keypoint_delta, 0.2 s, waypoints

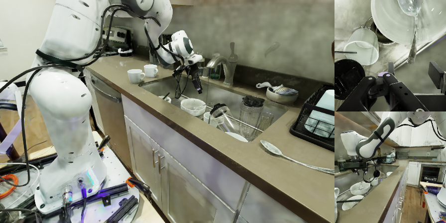R 198 372 909, 42 90 -12, 23 3 97, 55. Camera 352, 0 49 87, 100 1 0

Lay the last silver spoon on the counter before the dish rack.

R500501505507496502506496493
